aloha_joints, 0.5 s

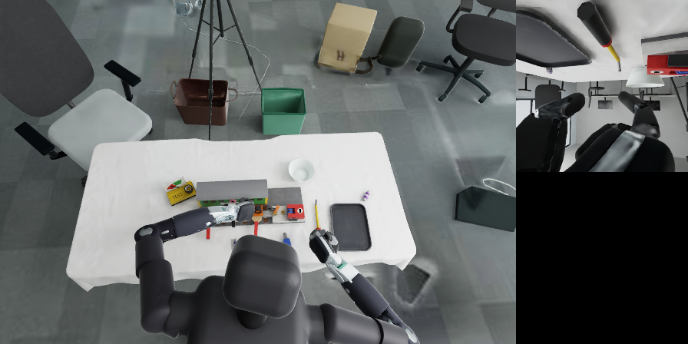R joints 2 -64 20 -127 118 -11 16, 314 -251 100, 86 -20 -47, 22 97 0, 39, tips 17 11 127, 21 79 147, 6 39 86, -11 34 83, -29 33 81. L joints -61 31 -58 -89 -79 -27 -35, 389 72 79, 55 14 -82, 12 -99 -9, 17, tips -35 14 128, -32 65 144, -11 34 85, 6 36 82, 22 39 80. Camera -10 -12 1197, 46 2 -89, 7 -100 2
[-1.062, 0.542, -1.018, -1.547, -1.377, -0.469, -0.614, 0.17, -0.035, 0.014, 0.128, -0.032, 0.065, 0.144, -0.011, 0.034, 0.085, 0.006, 0.036, 0.082, 0.022, 0.039, 0.080, 0.040, -1.123, 0.341, -2.210, 2.055, -0.183, 0.277, 0.39, 0.017, 0.011, 0.127, 0.021, 0.079, 0.147, 0.006, 0.039, 0.086, -0.011, 0.034, 0.083, -0.029, 0.033, 0.081]

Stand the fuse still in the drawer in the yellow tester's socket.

[-1.103, 0.585, -1.006, -1.608, -1.294, -0.477, -0.669, 0.00, -0.035, 0.013, 0.128, -0.032, 0.065, 0.144, -0.011, 0.034, 0.085, 0.006, 0.036, 0.082, 0.022, 0.039, 0.080, 0.040, -1.123, 0.341, -2.210, 2.055, -0.183, 0.277, 0.44, 0.017, 0.011, 0.127, 0.021, 0.079, 0.147, 0.006, 0.039, 0.086, -0.011, 0.034, 0.083, -0.029, 0.033, 0.081]
